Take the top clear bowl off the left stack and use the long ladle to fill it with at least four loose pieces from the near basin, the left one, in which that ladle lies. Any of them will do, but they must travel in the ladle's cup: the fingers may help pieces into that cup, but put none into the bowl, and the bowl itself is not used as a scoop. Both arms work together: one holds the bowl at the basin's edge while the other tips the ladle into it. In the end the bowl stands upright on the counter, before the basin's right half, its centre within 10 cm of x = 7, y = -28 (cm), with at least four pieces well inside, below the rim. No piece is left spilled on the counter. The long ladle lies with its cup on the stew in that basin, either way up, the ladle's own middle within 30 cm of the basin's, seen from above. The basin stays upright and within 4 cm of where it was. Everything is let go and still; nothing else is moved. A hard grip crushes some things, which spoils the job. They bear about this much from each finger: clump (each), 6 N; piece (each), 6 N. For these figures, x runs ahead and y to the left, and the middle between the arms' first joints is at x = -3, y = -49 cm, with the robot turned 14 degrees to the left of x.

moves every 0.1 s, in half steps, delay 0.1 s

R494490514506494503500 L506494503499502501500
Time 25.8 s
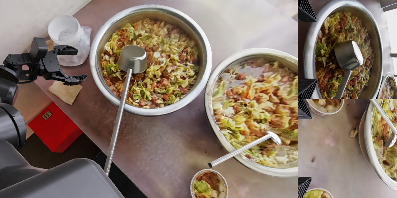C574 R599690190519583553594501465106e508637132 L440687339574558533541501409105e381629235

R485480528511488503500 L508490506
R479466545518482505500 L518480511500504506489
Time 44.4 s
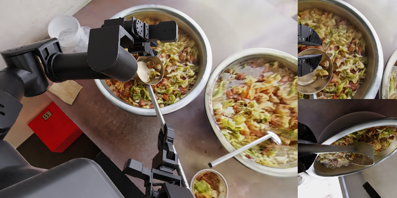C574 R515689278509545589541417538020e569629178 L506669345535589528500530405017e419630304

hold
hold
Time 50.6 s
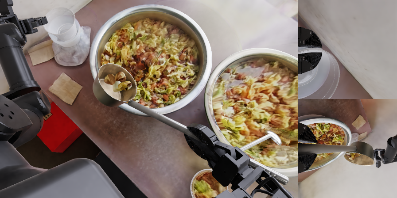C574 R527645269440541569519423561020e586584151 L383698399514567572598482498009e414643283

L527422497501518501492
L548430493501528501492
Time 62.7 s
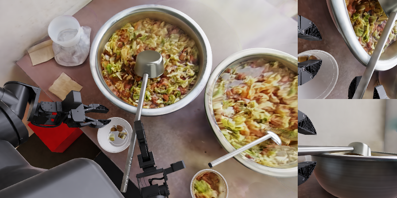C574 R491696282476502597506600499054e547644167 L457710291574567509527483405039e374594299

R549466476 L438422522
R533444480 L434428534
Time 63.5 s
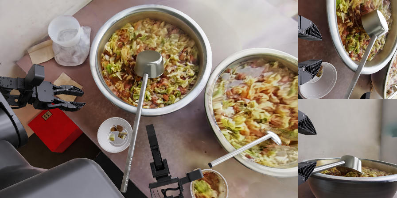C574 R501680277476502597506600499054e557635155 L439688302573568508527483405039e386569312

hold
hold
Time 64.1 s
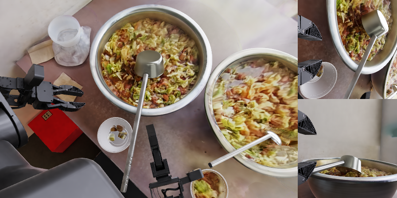C574 R501680277477502597506600499054e557635155 L439687302573568508527482405039e386569312

hold
hold
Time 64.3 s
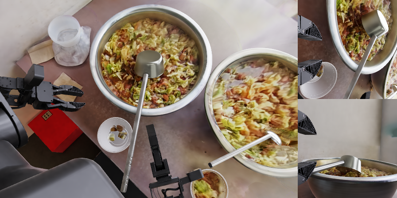C574 R501680277477503597506600499054e557635155 L439687302573568508527482405039e386569312

hold
hold
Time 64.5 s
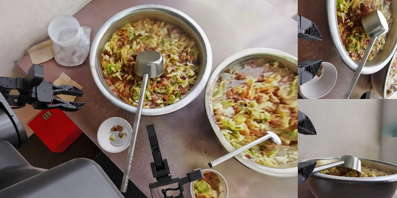C574 R501680277477503597506600499054e557635155 L439687302573568508527482405039e386569312

hold
hold
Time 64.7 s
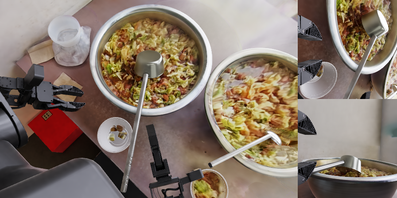C574 R501680277477503597506600499054e557635155 L439687302573568508527482405039e386569312

done
